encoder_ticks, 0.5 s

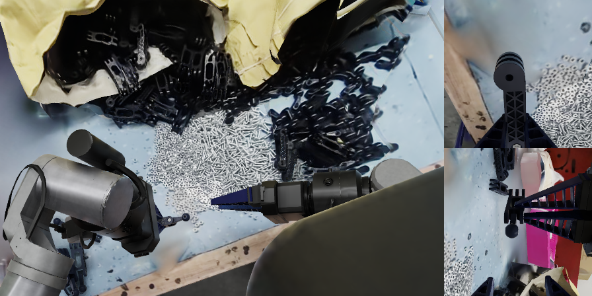R joints -2 -18 17 -76 77 -53 -111, 298 -6 130, 28 91 -31, 9 29 95, 40. L joints -30 29 -34 -91 49 85 -30, 312 101 102, -6 -20 -98, 99 -17 -2, 14. Camera 126 56 998, 29 -11 -95, -36 -93 0
2025,1844,2239,1181,2923,1444,781,40,1704,2383,1662,1010,2600,3017,1701,14

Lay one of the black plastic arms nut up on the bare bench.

2025,1844,2239,1181,2923,1444,781,40,1775,2415,1653,941,2506,3032,1574,0
